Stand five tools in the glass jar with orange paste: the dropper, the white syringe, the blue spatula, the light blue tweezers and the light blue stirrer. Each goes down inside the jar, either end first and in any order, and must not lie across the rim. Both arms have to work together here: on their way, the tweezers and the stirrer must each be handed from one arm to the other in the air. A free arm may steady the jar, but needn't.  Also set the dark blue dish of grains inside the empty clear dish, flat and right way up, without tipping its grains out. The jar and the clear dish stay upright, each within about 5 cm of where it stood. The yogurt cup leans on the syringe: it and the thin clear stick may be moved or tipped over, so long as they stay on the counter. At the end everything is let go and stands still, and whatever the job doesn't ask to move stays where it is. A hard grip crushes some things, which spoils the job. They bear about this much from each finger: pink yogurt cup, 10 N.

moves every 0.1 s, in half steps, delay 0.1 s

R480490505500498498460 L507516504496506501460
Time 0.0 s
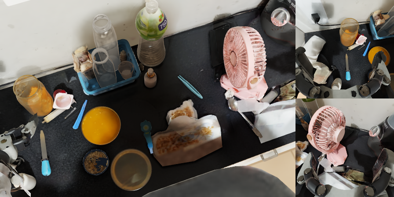C571 R594676331437525573575499566121e620690215 L423670297483556581598501520120e412683187

R459480508501494496460 L516532510489510502460
R440470510501490496460 L521546513485514501460e471472501
R434468510501490496460 L526550512484516500460e465464502
R429468511501490494460 L518552511483514504460
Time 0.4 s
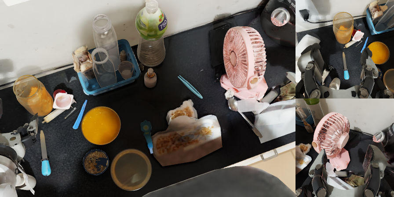C571 R586672333435527571573497568072e622689218 L427677298490562578599502512069e410681187

R455480507501492496460 L513532507489510502460
R453482505500492498474 L515532506489510502471e480476505
R443480507499492498487 L521544507485512501485e475470510
R429474505499488494500 L521552507483514502500
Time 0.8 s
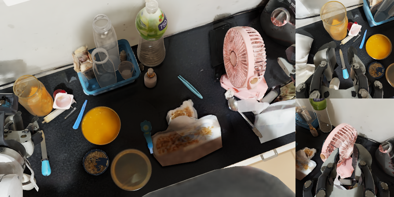C571 R576668335432528568569496572025e625687224 L430685300496569572600503503020e407677189

R454484503501492496500 L513532505489510502500
R452486501499492498500 L516532502489508502500
R437486503495492497500e523472541 L522542501485512501500e485478519
R423482502497488495500e526464552 L526552502482514500500e482474524
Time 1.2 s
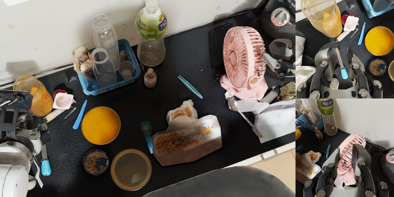C571 R565665336429531563566496575024e628684231 L434693300501575566600504494018e405675192

R453490499499490496500 L507530504489508503500
R453494497497492497500 L514528503489508502500
R437494497493490496500 L520538503484512500500
R423492494491486494500 L526546504479514501500e495482538
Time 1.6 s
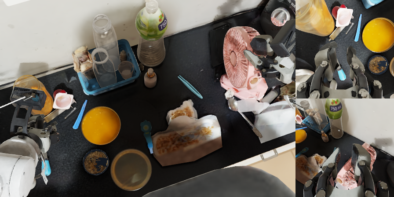C571 R553663336426535558561496579024e631678239 L438701301505582558599504487018e404672196

R453494497497492497500 L515526506489508502500e486472525
R454500493495494497500 L510522509489508503500
R439508489491492496500 L518534509483510502500
R425506486489488493500 L528540511482514500500
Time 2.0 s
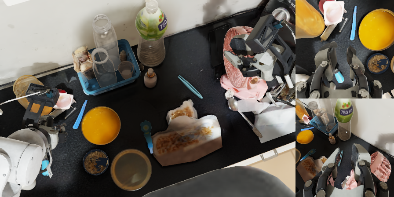C571 R542663335424540551556500583024e634671248 L442708302508587548598503479018e403669202

R455502491493492496500 L517524506490508500500e495478530
R459506490493494496500 L514520510489506502500e492470533
R444516486488492497500 L515524514486510505500
R431518481487490495500 L525528516483512502500
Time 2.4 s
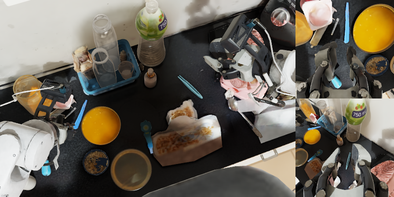C571 R531665332422545544551504586024e634665257 L446713304511592538596501472018e404667209

R457508490493494496500 L517518508490506500500
R456506485492494498500 L503506505e489472512
R447518481487494495500 L500500500e480464505
R436520476484492496500 L491498502
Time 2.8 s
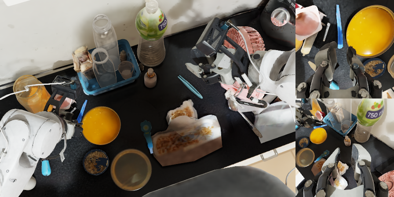C571 R521668329423552536547510587024e628666265 L450716305513594532595498468018e405665215

R456508485490494500500
R466508488492496498500
R468510488493498496500 Le489474503
R466510486492496498500 Le486470505
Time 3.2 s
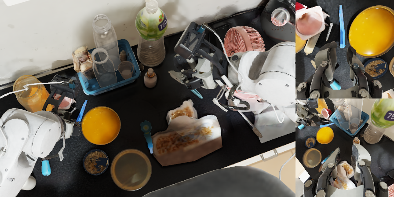C571 R512671326423556529545515588024e621670271 L449716305512594533595499468018e404663216

R474506489492498498500 L493498502
R479506493495498497500
R483504494496498499500
R487504495 Le489474503
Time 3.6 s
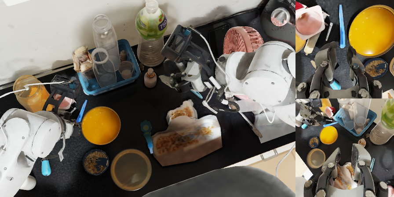C571 R507673324423559526544519588023e616672274 L449716305512594533595499468018e403660216

R489506495496500499500 Le489472503
R487506495497498497500 L494500501
R487504495e497488512
R491502496496500499500e502486509
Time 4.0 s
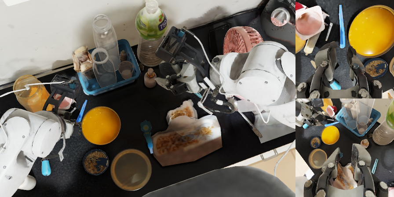C571 R505674323424560524543520588023e614672276 L449716305512594533595499468018e402657217

hold
Le493484502
Le495486503
hold
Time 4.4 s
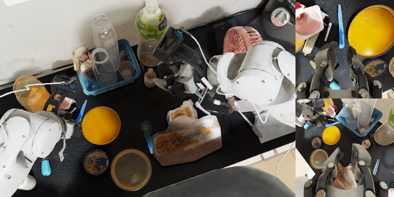C571 R504674322424560523543521588023e614671277 L449716305512594533595499468018e401656217

hold
hold
hold
hold
hold
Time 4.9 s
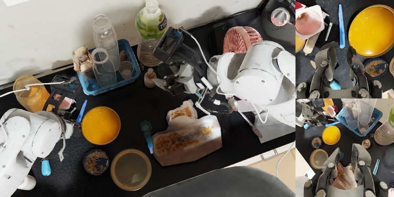C571 R504674322424561523543521588023e614671277 L449716305512594533595499468018e401655217

hold
hold
L502518499
L503532497
L503532495
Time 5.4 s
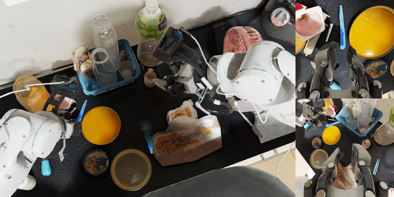C571 R504674322424561523543521588023e614671277 L449718305512594533595499468018e401656217

L503526495
L503524497
L505520495
L505510503
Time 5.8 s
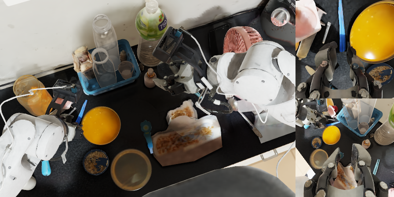C571 R504674322424561523543521588023e614671277 L449723305512594533595499469018e402657216

L506504510
L506504510
L508502510
L507502512e504490516
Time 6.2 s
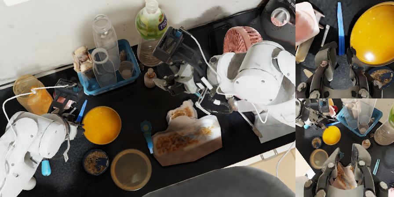C571 R504674322424561523543521588023e614671277 L449724306512594533595499469018e403658218

L507502512e504490516
L502502507
hold
hold
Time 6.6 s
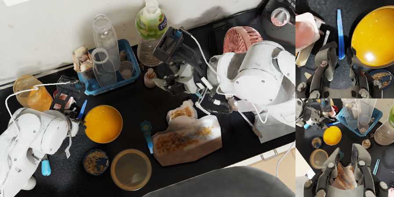C571 R504674322424561523543521588023e614671277 L450724308512594533595499468018e403657220

hold
L502504499
L500508498
L500506498
L500506498
L501506496
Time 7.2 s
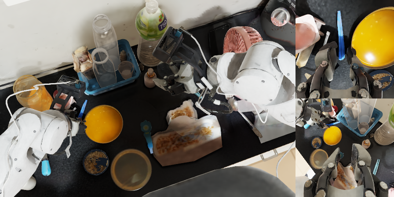C571 R504674322424561523543521588023e614671277 L450724309512594533595499468018e403657220

L499506496
L499506496
L499506496
L499506496
L499506496
L499506496498498500490
L499506496498498500490
L501506496498500500494
L501506494
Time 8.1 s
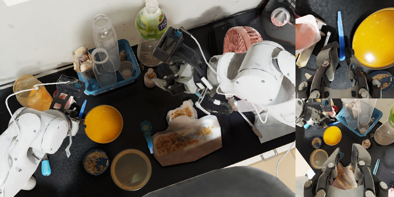C571 R504674322424561523543521588023e613671277 L450724309512594533595499469011e403657220

L501506494
L501506494
R479496501498496500500 L501484494498500500504
R458492502496494499500 L501462494
R438488501494492501500 L500460502511498498500
R428488501490492498500 L499470506524496496500
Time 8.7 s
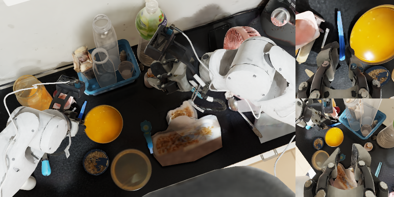C571 R499674322424562519541523588023e608671280 L451721308512594533595499469011e403656219

R430488499490492498500 L499486496522498493500
R430484499492490498500e441470541 L498490491522498493500
R428488499493490496500e441462541 L493490494525496492500
R432488500493492494500 L494492492520496493500
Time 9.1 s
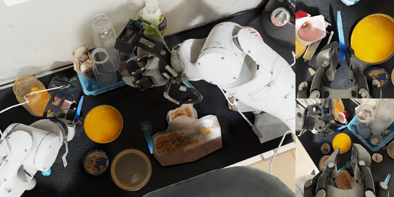C571 R484672322424564510536529589023e594668288 L450717308515586549596500471011e399656211

R431488495493490494500 L492494490520496493500
R429488495491490494500 L492492490524498494500
R432490494491490494500e437456524 L489496487522498495500
R430490491491490494500e439450522 L489494485522496493500
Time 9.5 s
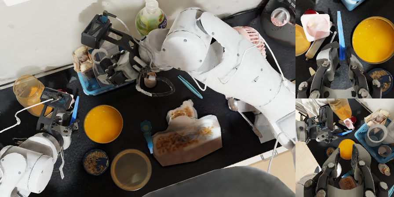C571 R471670321427568500531534589023e580662294 L448715307518575563596500473011e396656200

R431492495493490494500 L485492484522496493500
R432492494491488494500 L484496482520496495500
R432498492489488493500 L480492483522496495500
R429498489487486495500e420448497 L476486482524496494500
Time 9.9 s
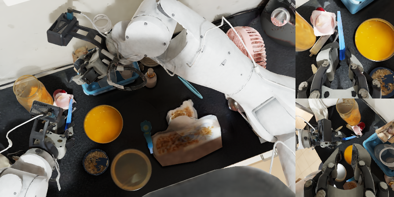C571 R457669320430571490526538589023e566654296 L445714305519563576597500476011e394655191

R437500489487488495500e427446495 L476486482522498495500
R442512492487488495500 L472468487524498496500
R440522485483482494500 L465448491530496495500
R460520488487488495500 L475460494519496497500
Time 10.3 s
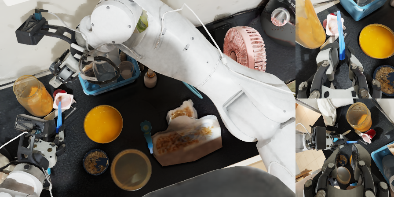C571 R444671317435571475517547587023e551645294 L440708303520546587597500478011e393652182

R483506496494498499500 L485460501517498498500
L488440514525498498500
R498500500e501486502 L486446513521498499500
Re501482502 L495462513523498497500
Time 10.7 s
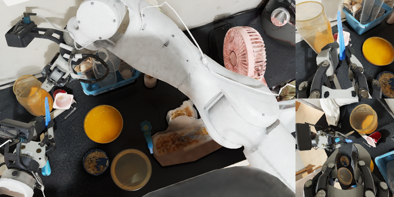C571 R440672315436570468515551585023e542642291 L436697304518530593598502480011e392649178

R503504505 L502470517530498497500
R493508496 L503490511517498498500
R484514490
R482518489 L500498500
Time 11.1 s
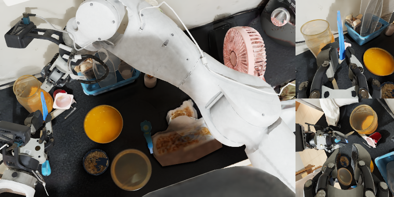C571 R440673315437571470515550585023e542641291 L436693306518518597598503481011e393651179

R487516493
R491514494 L500496500502500499500
R491512494e494486499
R489512493e494484499 L500498502
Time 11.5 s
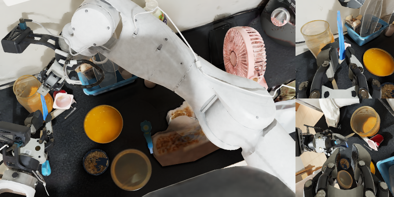C571 R437676314437571469515551585023e540641290 L437693306518517597598502481011e393651179

R494512501
R494508499
R494504499
hold
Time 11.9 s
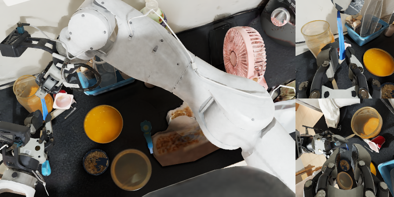C571 R436678313437571469515550585023e540640290 L436693306518517597598502481011e393651179

hold
hold
hold
hold
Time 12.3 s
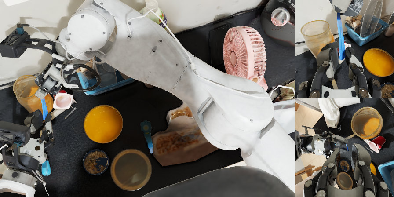C571 R435678313437571469515550585023e539640289 L436693306518517597598502481011e393651179

hold
hold
hold
R501504502
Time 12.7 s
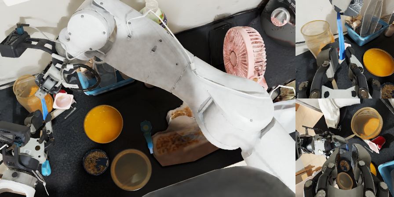C571 R435678313437571469515550585023e539640289 L436693306518517597598502481011e393651179

R503508505
R503508505
R502506500
hold
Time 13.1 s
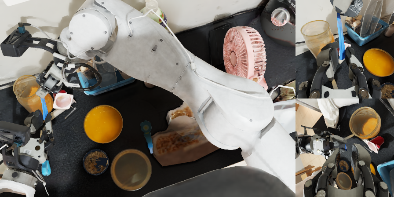C571 R436679314437571469515550585023e539640290 L436693306518517597598502481011e393651179

hold
hold
hold
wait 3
R500500500498500500477
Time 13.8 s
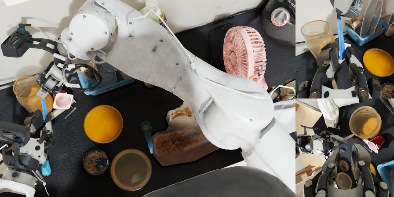C571 R436679314437571469515550585023e539640290 L436693306518517597598502481011e393651179

R500500500498500500477
R498498500500498500489
hold
hold
